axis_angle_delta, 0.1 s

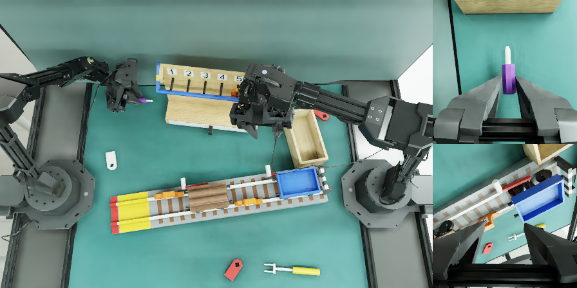R 117 -117 207, -28 -28 -92, -23 -91 35, 46. L 308 258 36, -6 -57 -82, -99 12 0, 14. Camera -198 26 1035, 33 -2 -94, -1 -100 1

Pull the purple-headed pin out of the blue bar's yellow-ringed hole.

right gripper: 4.6
left position: -0.1 0.0 -0.3; rotation: 0.84 0.03 -0.55 1.0; gripper: 0.0
